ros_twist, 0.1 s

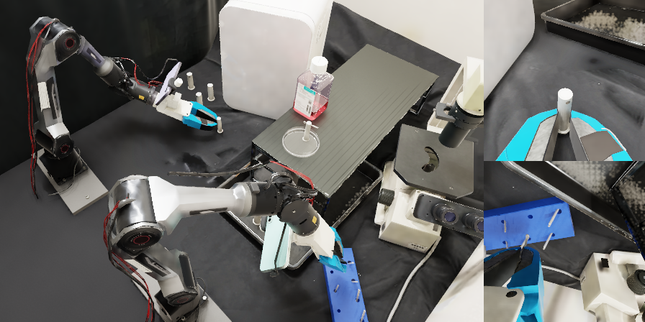R 292 -477 96, 36 -34 -87, 82 55 13, 2. L 418 85 42, 54 -72 -44, -81 -59 -1, 10. Camera -108 -562 904, 44 44 -79, 71 -71 0

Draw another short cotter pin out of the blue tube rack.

right_twist: {linear: {x: 0.000, y: 0.000, z: 0.000}, angular: {x: 0.00, y: 0.00, z: 0.00}}
right_gripper: {position: 0.000}
left_twist: {linear: {x: -0.001, y: -0.001, z: -0.033}, angular: {x: 0.00, y: 0.00, z: 0.00}}
left_gripper: {position: 0.000}
